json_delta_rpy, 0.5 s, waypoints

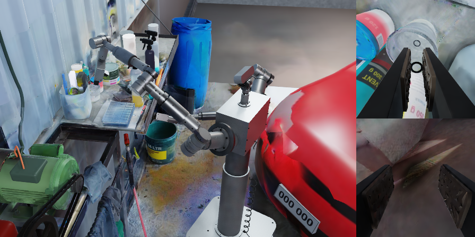R 667 79 -171, 60 69 40, -79 41 46, 44. L 785 298 115, 39 0 -92, -59 77 -25, 10. Base. Camera -545 1514 1062, 45 -69 -56, -84 -54 0

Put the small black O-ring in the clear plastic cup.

{"right": {"position": {"x": 0.2, "y": 0.2, "z": 0.1}, "rotation": {"roll": 0.2, "pitch": 0.3, "yaw": -0.1}, "grip": 0.57}, "left": {"position": {"x": 19.2, "y": 2.3, "z": -25.6}, "rotation": {"roll": 0.0, "pitch": 0.1, "yaw": -0.1}, "grip": 0.00}}
